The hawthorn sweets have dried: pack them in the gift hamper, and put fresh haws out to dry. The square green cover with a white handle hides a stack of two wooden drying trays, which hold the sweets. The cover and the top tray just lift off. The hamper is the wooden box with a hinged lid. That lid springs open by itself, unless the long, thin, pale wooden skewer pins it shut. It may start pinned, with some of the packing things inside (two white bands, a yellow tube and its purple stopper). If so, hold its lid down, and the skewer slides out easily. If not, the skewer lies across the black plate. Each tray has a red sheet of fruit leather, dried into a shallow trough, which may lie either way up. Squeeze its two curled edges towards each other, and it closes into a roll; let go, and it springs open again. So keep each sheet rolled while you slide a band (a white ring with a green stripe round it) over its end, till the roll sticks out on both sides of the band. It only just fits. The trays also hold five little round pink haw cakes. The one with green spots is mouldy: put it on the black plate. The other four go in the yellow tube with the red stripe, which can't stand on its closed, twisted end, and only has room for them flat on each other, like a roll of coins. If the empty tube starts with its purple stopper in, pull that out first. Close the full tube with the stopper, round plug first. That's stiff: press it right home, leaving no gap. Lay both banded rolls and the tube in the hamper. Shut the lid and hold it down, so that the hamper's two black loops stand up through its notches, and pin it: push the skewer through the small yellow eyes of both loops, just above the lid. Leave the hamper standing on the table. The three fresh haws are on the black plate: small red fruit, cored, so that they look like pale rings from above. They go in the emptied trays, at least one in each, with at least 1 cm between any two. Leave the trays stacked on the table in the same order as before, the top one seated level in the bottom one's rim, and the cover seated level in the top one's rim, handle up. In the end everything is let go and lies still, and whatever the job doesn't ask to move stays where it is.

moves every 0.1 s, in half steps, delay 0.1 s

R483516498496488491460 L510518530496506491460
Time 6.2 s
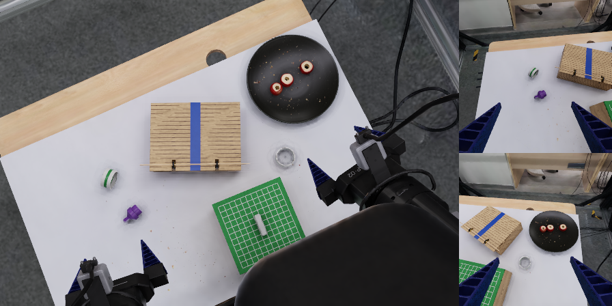C580 R549727293453558566582502557103e617663196 L451731245475561575595499532104e490666136

R463534497490474479460 L520536557491514482460
R445544499488464474460 L527544585489520477460
R438550498486458470460 L529554598485522472460
R434552498487456469460 L530554605485522472460
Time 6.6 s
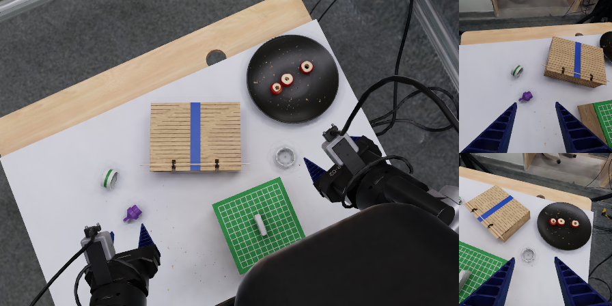C580 R541735291451571551569496572051e618672210 L456740257493569572596486523050e477677146

R435550501487456469475 L529554602485522472460
R434552498485456468490 L530558600486522470475e402534632
R437552500487458469500 L528558601485522472493e416520641
R436552499486458470500 L526556591484522474500
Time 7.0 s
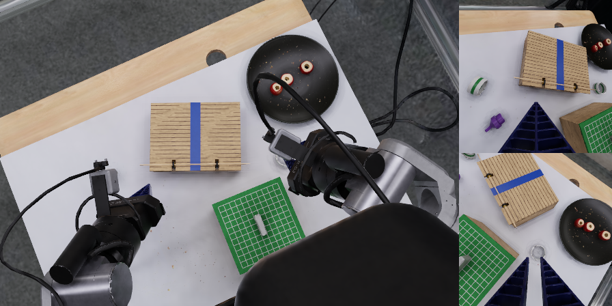C580 R529747290458587527541492591018e609685236 L464751278521575563593466510000e458688171

R438554498485458468500 L524552586486520475500
R442550500487460469500 L517544564489514481500
R445548499488462471500 L512532547491508487500
R461538498491472478500 L506518519494504495500
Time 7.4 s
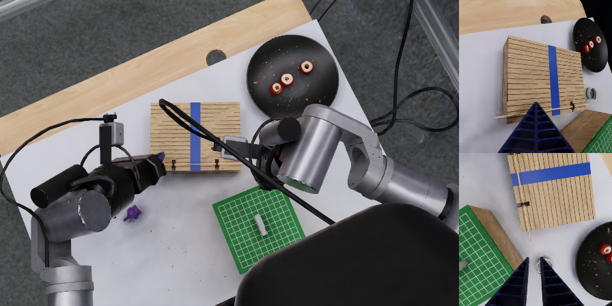C580 R516757290474596507511496599018e590689256 L469761294541575553587451501000e450688196

R473526500492480485500 L502504505
R489514499496490491500e477488533
R497504501e496492521
hold
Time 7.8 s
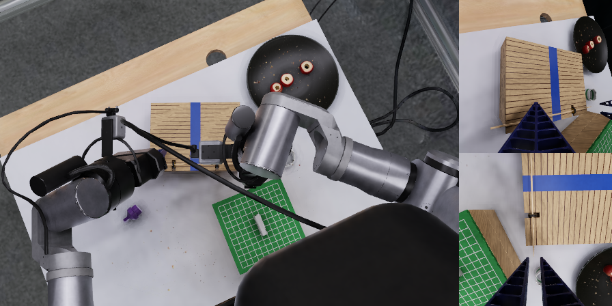C580 R511762289483598500499500600018e579688264 L469762296542575551587450501000e450687201

hold
hold
R497510501 L500514500
R496520500 L501526498
R495528497 L503528499
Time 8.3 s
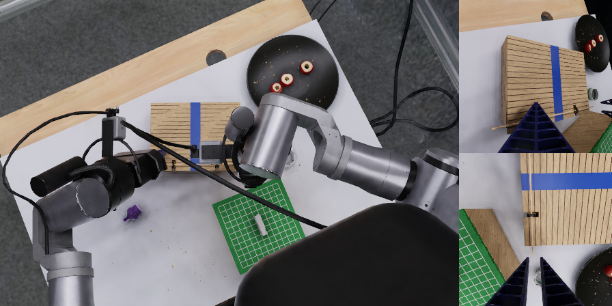C580 R511763289483599500499500600018e579687265 L469764295542575551587451501000e450687201

R495532497 L500522500
R495524497e498494513 L500514500
R496514498e501492516 L502508501
R501506503500498500481 L501504503
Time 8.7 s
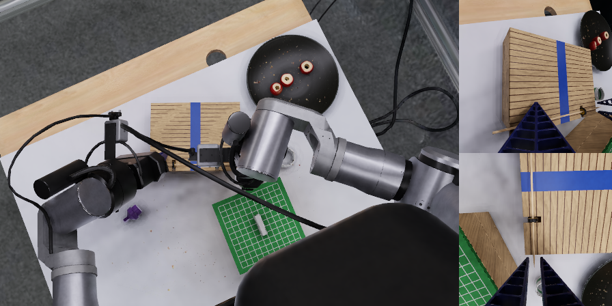C580 R510769289483598500499500600018e578687266 L469768295542575551587451501000e451688203

R501502498500498500481
R500500500500500500493
hold
hold
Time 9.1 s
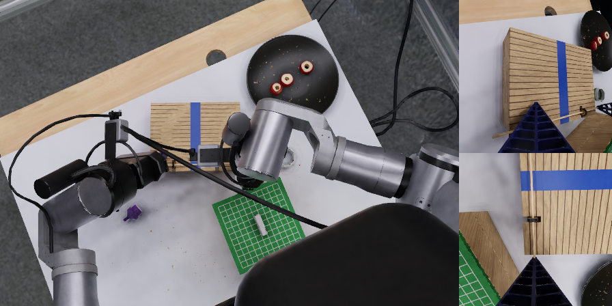C580 R510769289483598500498500600001e579687267 L469768295542575551587450501000e451688203

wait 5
R509500500
R515500501
R548500502
R578500501
R591500501
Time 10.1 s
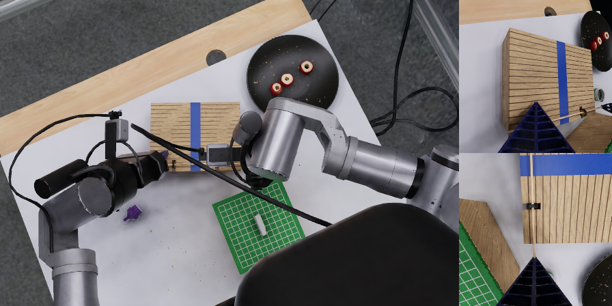C580 R517769289483598499499500600001e585687266 L469768295542575551587450501000e451688203

R585498500
R585500500
R583500499
R586500498
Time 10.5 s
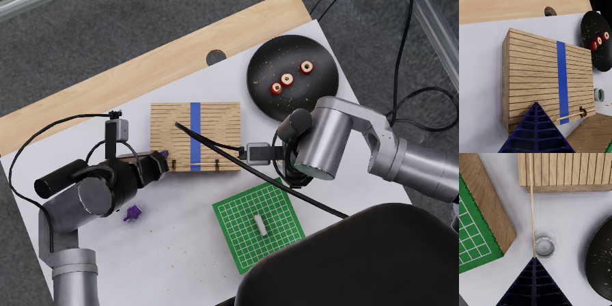C580 R536769290483599500499500600001e601684263 L469768295542575551587450501000e451688203

R585498500 Le488494501
R589498500 Le488494501
R592496499 L497502496
R580500529508494502499 L498470504
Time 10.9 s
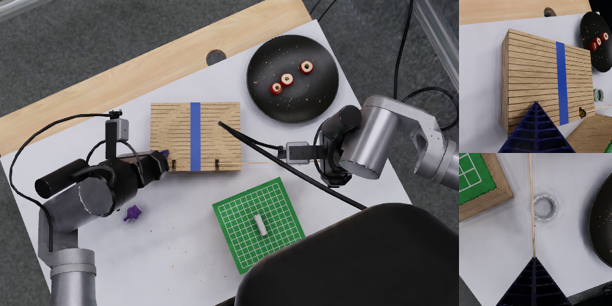C580 R554769290483598500499500600001e615678260 L470768296542575551587450501000e450687203

R565506557515488501499 L498436508
R545512594523484503499 L498406517
R530520614530480504499 L499392520
R521518618532480503499 L500388509
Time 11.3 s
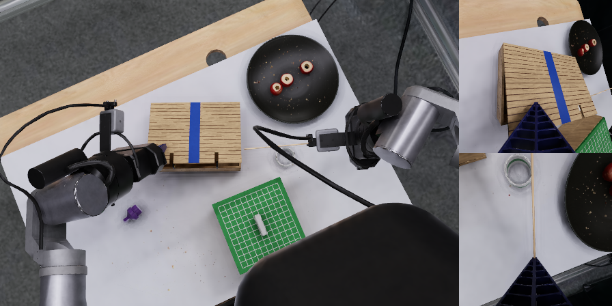C580 R565771305479597511488486598001e623672260 L470754297543575550586450503000e446685201

R522518612530478502499 L501388494501500503500
R514524574521484502499 L511440438487494513519
R511528537513492500499 L520488394475488523519
R503524508506494501499e495494520 L532512369467496526494
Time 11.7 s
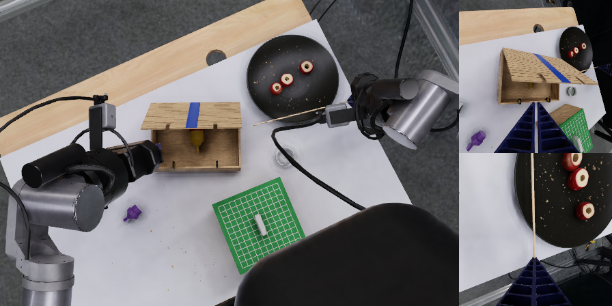C580 R568775325475593527477467591001e621671264 L470739290535582546589456510012e441683196

R500516500e499486524 L530512369467504526483
R504510497499498497514 L525514369468502524513
R500504496498500499511 L525516369468498524519
R499502497500500500507 L523516377471492521513
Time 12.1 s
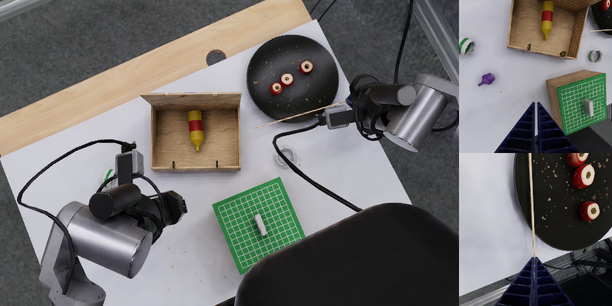C580 R568777326474592528475466591007e620670267 L475742262517596524595478521012e442684188

L524514389478488518500
Re502490514 L519512413484482519500e506502483
Re501488516 L516508437488478519500e504502497
L506502470495490511500
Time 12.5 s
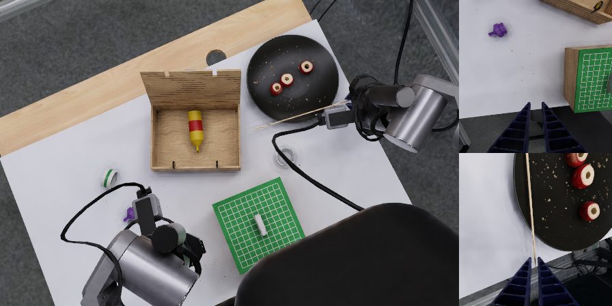C580 R568777326474592528476465591011e620670268 L478745242499600509593497536019e445686183

L508498493
hold
hold
R495470493491518504500
R489440486485536508500
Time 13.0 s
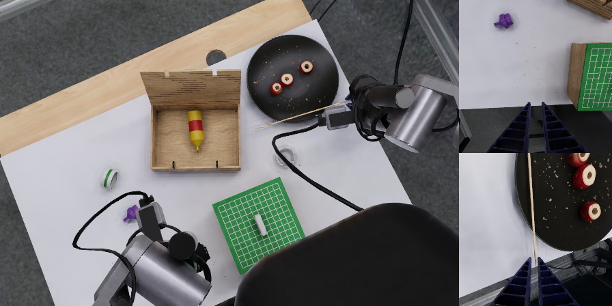C580 R568777325475593527478467592011e621669268 L479746239497600508592500538019e446686184

R465442462481542511500
R447460436476542512500
R434470418471542512522
R431472414470542510522
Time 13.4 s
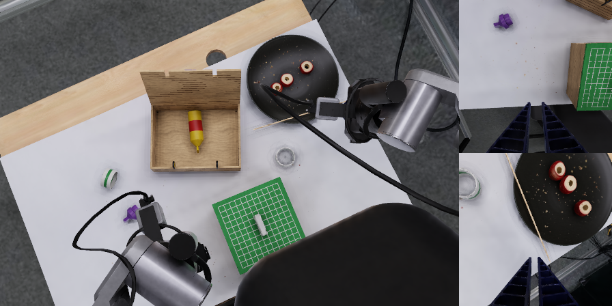C580 R562767315476595520511482598015e622669266 L479745239497600508593500538019e446686184

R428474408471540508513
R428476408473540504500
R428476408475540501500
R427474410476540499500
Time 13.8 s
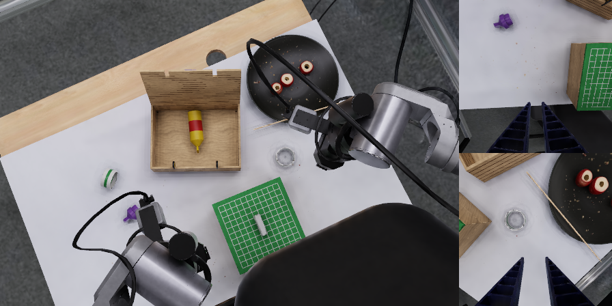C580 R548762296478597508542503591033e615676263 L479745239497600508593500538019e446686184

R428476408478538495500
R428476408479534494500
R428476408482532491500
R430476411486534488500
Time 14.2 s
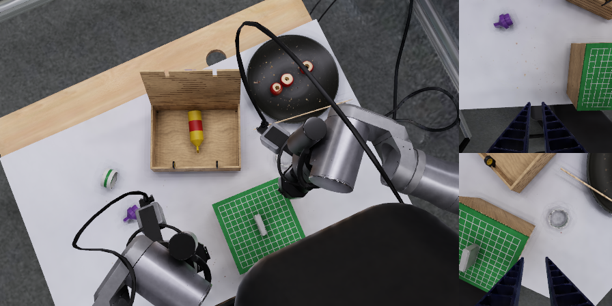C580 R534757277483599498567513573033e602685258 L479745239497600508592500538019e446686184

R435478416491534487500
R440480423496532487500
R456484440502536483500e431510495
R469488455508540479500e441494537
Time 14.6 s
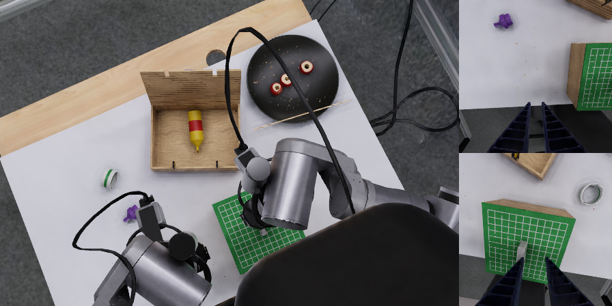C580 R522753261493600496586508550033e586691252 L479745239497600508592500538019e446686184

R484496479506520487500
R495500493
hold
hold
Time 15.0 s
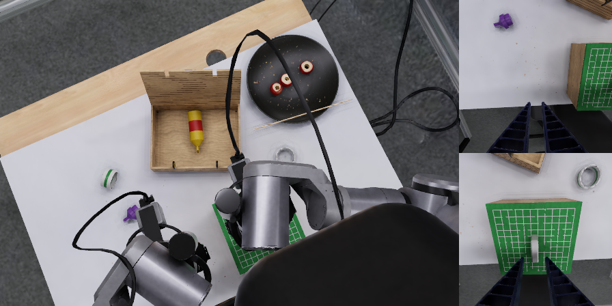C580 R519752257500600500592500538033e579691257 L479745239497600508592500538019e446686184

hold
R501512498
R502524496
R504534497e509492522
R504540500e509490531
R504532504
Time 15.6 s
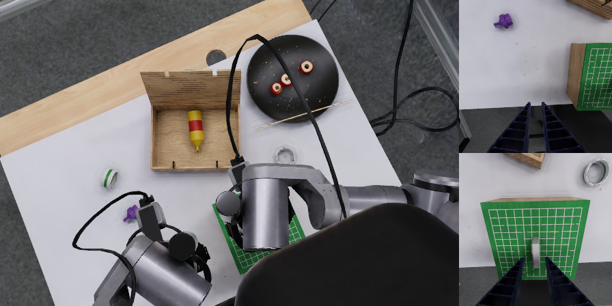C580 R519757257500600499592501538033e580690258 L479745239497600508592500538019e446686184

R503522499
R500510500500500500466
R500502500500500500466e500494513
R501500498500500500480e500494513
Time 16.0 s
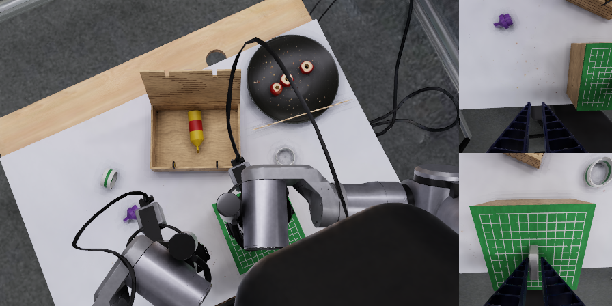C580 R519761257500600500592500538016e581689260 L479745239497600508592500538019e446686184

R500500500502498501488
R500500500500500500488
R500500500500500500488
hold
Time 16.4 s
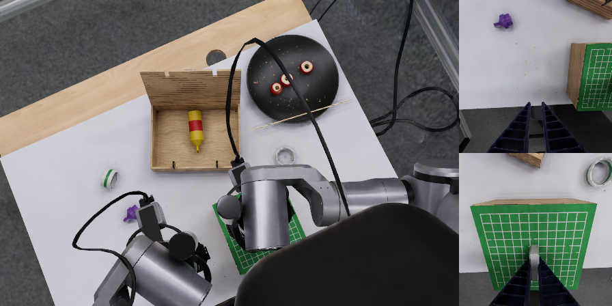C580 R519761257500600500592500539012e581689262 L479745239497600508592500538019e446686184

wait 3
R500486500
R500474500
R535470515
R574472531e575474542 Le470484516
R605488540e604460543 L529518513e488496537
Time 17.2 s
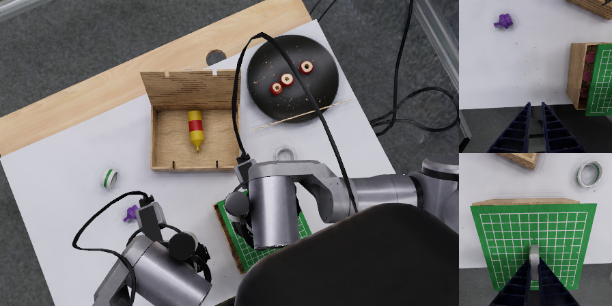C580 R524757259500600500592500538012e586687264 L479745239497600508592500538019e446686185

R612502545 L559536530
R622508543 L590552539
R622508543 L599560543
R622510543 L579548531
